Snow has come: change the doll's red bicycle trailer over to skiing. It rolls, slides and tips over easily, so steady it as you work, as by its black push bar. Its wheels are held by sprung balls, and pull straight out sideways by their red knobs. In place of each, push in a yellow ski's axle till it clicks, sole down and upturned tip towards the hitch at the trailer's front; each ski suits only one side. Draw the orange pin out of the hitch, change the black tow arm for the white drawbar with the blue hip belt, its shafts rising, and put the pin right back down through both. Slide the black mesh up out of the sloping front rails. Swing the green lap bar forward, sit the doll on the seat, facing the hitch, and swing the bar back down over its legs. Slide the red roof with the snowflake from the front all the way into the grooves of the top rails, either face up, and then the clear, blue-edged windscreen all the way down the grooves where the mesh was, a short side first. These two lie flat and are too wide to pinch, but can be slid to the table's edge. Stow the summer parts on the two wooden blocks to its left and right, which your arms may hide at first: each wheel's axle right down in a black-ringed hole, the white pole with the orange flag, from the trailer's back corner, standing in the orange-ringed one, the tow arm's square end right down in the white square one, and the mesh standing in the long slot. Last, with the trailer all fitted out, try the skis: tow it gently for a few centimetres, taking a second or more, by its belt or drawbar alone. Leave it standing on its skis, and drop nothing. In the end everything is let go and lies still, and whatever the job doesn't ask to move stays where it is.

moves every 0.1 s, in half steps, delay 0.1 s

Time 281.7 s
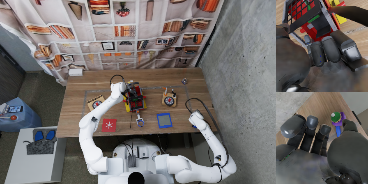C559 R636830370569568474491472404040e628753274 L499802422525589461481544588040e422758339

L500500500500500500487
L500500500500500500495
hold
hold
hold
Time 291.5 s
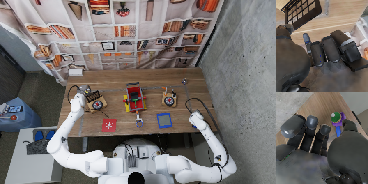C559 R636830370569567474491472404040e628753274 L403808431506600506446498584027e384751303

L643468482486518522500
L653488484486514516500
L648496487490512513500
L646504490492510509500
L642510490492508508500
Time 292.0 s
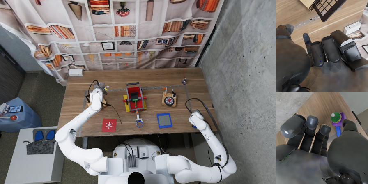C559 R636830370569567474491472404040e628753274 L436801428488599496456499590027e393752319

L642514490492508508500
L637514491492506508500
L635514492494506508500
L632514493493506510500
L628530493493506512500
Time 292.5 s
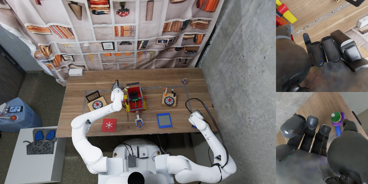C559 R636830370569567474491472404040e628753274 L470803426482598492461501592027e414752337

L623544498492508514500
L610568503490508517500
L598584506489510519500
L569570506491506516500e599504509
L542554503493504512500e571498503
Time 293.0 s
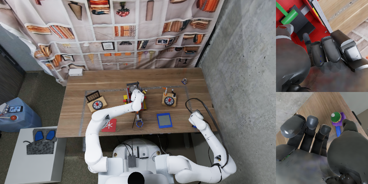C559 R636830370569567474491472404040e628753274 L500816426469594486468503595027e441753346

L514522508499500508500
L502506505
L497500501
L498500499
hold
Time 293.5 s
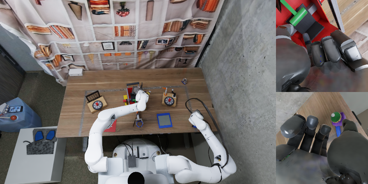C559 R636830370569567474491472404040e628753273 L504820427465592485469504595027e450753346

hold
R518518495 L493522497
R533534490 L485542494498502499500
R542542484497500501500 L481558489
R541542481 L479558488496500498500
R527526488e495516487 L488536493
R511510494e495514491 L493514497
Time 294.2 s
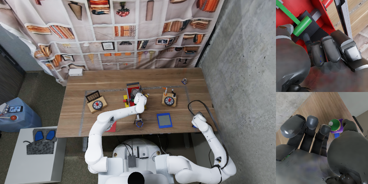C559 R643837368569568474492472404040e628754271 L501830425465592484470505595027e448758344

hold
hold
hold
hold
hold
R500500500500498500460 L497500501500500500481
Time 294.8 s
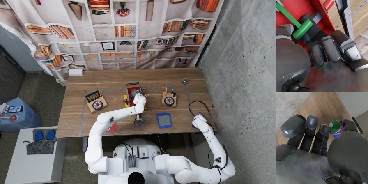C559 R644838368569568474492471405040e627756271 L501831425466593484470506595027e447759344

R500500500500498500460 L497500501500500500481
R499502497500500500473 L497500501500500500492
R498506495500500500478
R498506495498500499478
R498506495497500501478
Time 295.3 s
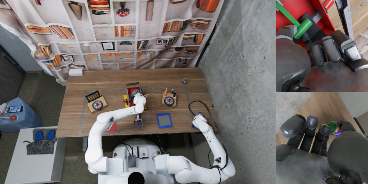C559 R644837369569567475492473404025e627756270 L501831425466592484470505595014e447759344

R498506495
R498506495
R498506495
R498506495
R498504495
R498504495
R498504495
R498504495
R498504495
R499504497
R499504497
R499504497
R499504497
R499504497
R499504497
R499504497
R499504497
R499504497
R499504497
R499504497 L501496494513500501500
R499504497 L503490488526500505500
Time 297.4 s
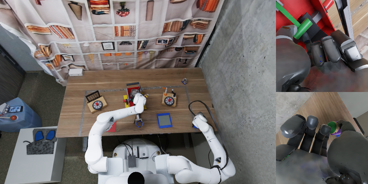C559 R644837368569567475492472404025e627756271 L500830425466593485470504595014e447759344

R499504497 L506490481530500507500
R499504497 L509494475530502507500
R499504497 L509494475530502507500
R499504497 L510494476530502507500e506564461
R499504497 L511500474529502504500
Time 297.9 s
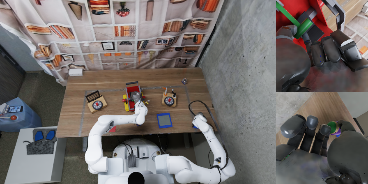C559 R644837368569567475492472404025e627756271 L500826423460591512470475592014e447764341

R499504497 L507510470525500502500
R499504497 L507508470525498502500
R499504497 L508506473527498503500
R499504497 L506510481513498501500
R499504497 L505510483511498500500
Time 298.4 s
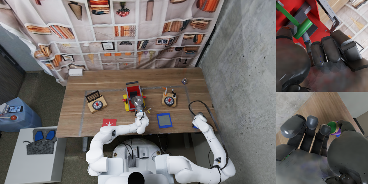C559 R644837368569567475492472404025e627756271 L501825418456583535472451583014e449781328

R499504497 L506498487521500503500e517546446
R499504497 L506502485519500502500e519546443
R499504497 L504508482517498501500
R499504497 L505502483521500503500
R499504497 L506500485521500503500
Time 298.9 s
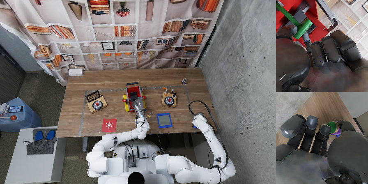C559 R644837368569567475492472404025e627756271 L502825415454575548474437573014e453789317

R499504497 L504502491509498500500
R499504497 L502502495
R499504497
R499504497 L504498500
R499504497 L504498500
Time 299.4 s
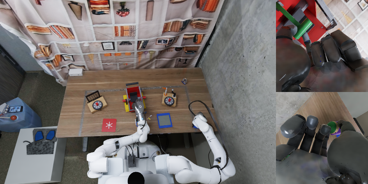C559 R644837368569567475492472404025e627756271 L502825413453571552474433569014e456793311

R499504497 L504498500
R499504497 L504498500
R499504497 L504498500
R499504497 L504498500
R499504497 L504498500
R499504497 L504498500
R499504497
R499504497
R499504497
R499504497
R492462503 L500500500500502500517
R486420507500498500490 L500500500500502500517
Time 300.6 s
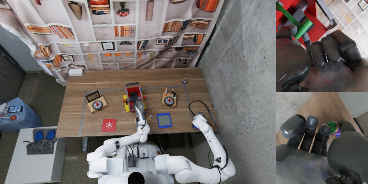C559 R644837367569568473492471405025e628756271 L503825413454572552473433569016e456793311

R450402544512486503490 L498500499501500503508e501512478
R419408574519478506490 L494504499e504516471
R395424579519474511490 L505494478
R395426580520472509490 L517474462
R393428580518472508490 L527468449493506497500e487526444
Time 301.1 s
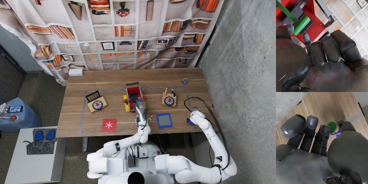C559 R627821377567573488507477403025e628753273 L504822411453570554475431568025e455795307

R392430577518472508490e499498543 L525472443486512498500e470530439
R388432571519470506490e497506542 L517472437475526498500
R381434566519468506490 L515474437468538499500
R374438552519466502490 L522460435469546502500
R374440543519464497490e494498548 L533452436470550500500e405480513
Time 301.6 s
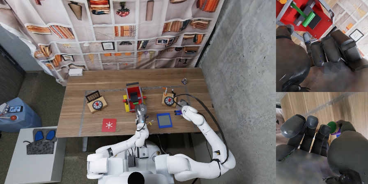C559 R599808391561578513533490406025e628751283 L511817396464581546491447585025e442799299

R369444534515462496490e490512552 L521464463485530500500e451492498
R366444535517462496490 L500474491500508500500
R368442542517460496490 L496500498
R369446545516458494490 L497506497
R372446557517456492490e455546598 L496506498
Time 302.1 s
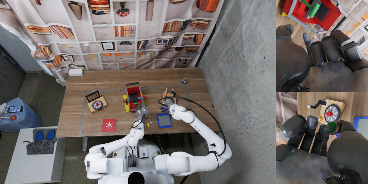C559 R568799398555574540562497421025e626752296 L514811390472585544506456589025e432797300

R369446565514454493490e444544607 L496506498e504508482
R374448573512452492490 L496506498e507510479
R379448580513452490490 L496504498
R378460578510448487490 L497504501
R373468571508444486490
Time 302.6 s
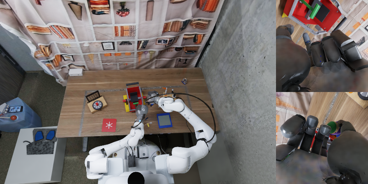C559 R537792412538566565588495453025e612758321 L514811390472585544506456590025e433798298

R374484558503440484490
R379498547500438480490 L498504499e505506485
R383510538496436479490e421412590 L498504499e505508483
R384514534494436478490e421388581 L496504498
R414508532498450479490
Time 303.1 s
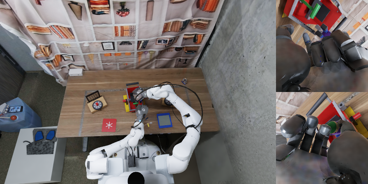C559 R507795422507564576598481506025e593749343 L514811390472585544506456590025e434799296

R438504527501462483490
R468496519501482492490
R492490514
R500486511e504484502
R499484508e504486502
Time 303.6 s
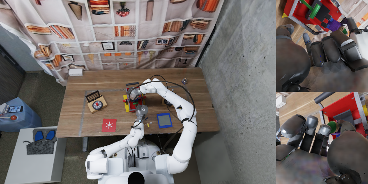C559 R496798424497566575592473528025e582736351 L514811390472585544506456590025e434799296

R501484512
R501484512
R500486511
R500486511
R500486511
R500484511
R500484511
R500488509
R499488508
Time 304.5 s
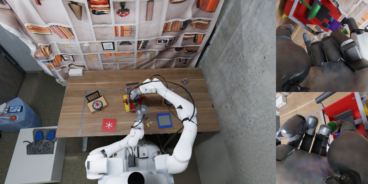C559 R496797425497566575592473528025e582735351 L514812390472585544506456590025e434799296

R499488508
R499490506
R499490506
R499490506
R499490506
R499490506
R499492506
R500494504
R499496502
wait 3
R509520519499490497490
R519544537496480494490
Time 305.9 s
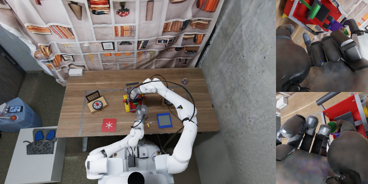C559 R496797426495565576592473529025e582735351 L514812390472585544506456590025e434799296

R522562540495482491490
R514564532494488493490
R499560522496494500490
R493558516497502503490
R488560508496504505490
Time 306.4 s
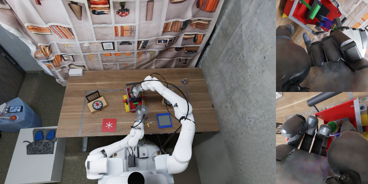C559 R498809434488567573588472539025e576734353 L514812390472585544506456590025e434799296

R485560504496504505490
R484560506498506505490
R483560508497506507490
R488540501496504505490
R496518498
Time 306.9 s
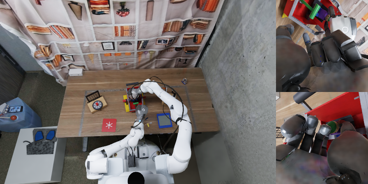C559 R495821437488568572590477536025e571741353 L514812390472585544506456590025e434799296

R497502497
hold
hold
hold
hold
R500502500500500500520 L500500500500500500483
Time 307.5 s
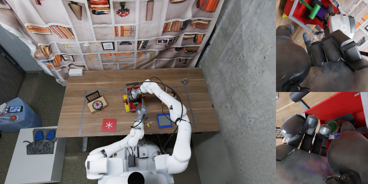C559 R494822436488568572591478536025e570742353 L514812390472585544506456590025e434799296

R500502500500500500520 L500500500500500500483
R500502500500500500517 L500500500500500500493
hold
hold
hold
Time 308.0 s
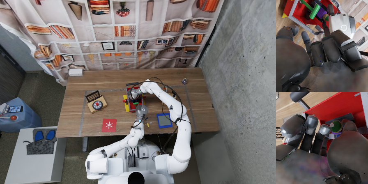C559 R494822436488568572591478536038e571742352 L514812390472585544506456590010e434799296

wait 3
R505480474504488495500
R512462448508478491500
R517448437508480492500
R518444440507488494500
R516438444496510500500
R514430447489530506500 Le508506486
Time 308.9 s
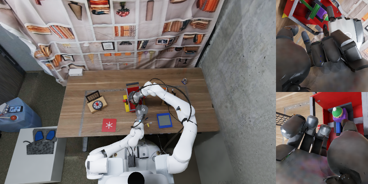C559 R498813422486568572587473542038e583739350 L514812390472585544506456590010e434799295

R511432470482546516500 Le509506484
R507444484477552523500
R504466515474556530500e510520491 L482512536519484502500
R499482537474556534500e505518493 L462526571540468504500
R504496554475556533500 L458558580542464508500
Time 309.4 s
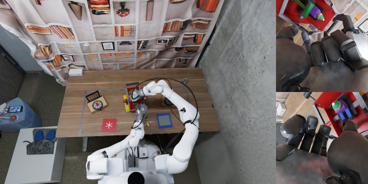C559 R498801419499579561600495508038e587742348 L511810396467579551500446584010e437800293

R503502554472554534500 L460570581540464509500
R497500551473554536500 L475548548522478505500
R495500550473554536500 L486526516505490504500
R496502549473554536500 L496502505
R493502550473554536500 L503496503
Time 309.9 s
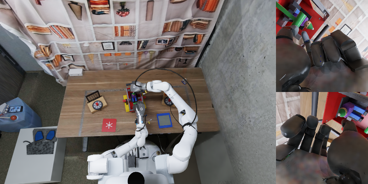C559 R497800432498591541589520459038e587751345 L504820408453565560488429569010e452801292

R492500547473554536500
R492500547473554536500
R492500547475554537500
R491498544475554537500
R491496546474554539500
